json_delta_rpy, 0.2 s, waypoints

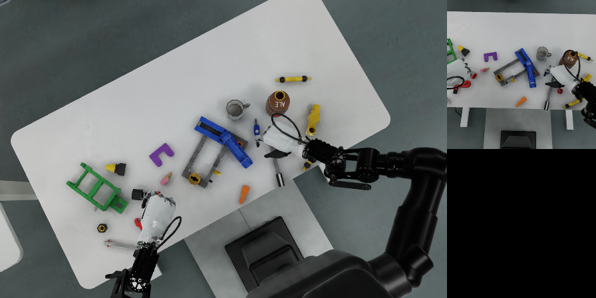R 401 -120 106, -9 79 -61, 98 17 7, 31, tips -67 131 180, -67 177 195, -65 125 143, -84 131 131, -103 137 120. L 398 231 165, 16 -8 -98, 49 -86 15, 0, tips 39 123 193, 42 158 206, 45 124 155, 66 127 146, 87 134 139. Camera 343 54 1395, 9 -5 -99, -48 -88 0

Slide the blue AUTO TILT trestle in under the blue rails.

{"right": {"position": {"x": -5.7, "y": 13.8, "z": -5.2}, "rotation": {"roll": 0.2, "pitch": 0.1, "yaw": 0.5}, "grip": 0.32}, "left": {"position": {"x": 9.1, "y": 61.6, "z": 35.7}, "rotation": {"roll": -6.7, "pitch": 6.1, "yaw": 12.7}, "thumb": {"thumb_x": -0.1, "thumb_y": 0.0, "thumb_z": 0.0}}}
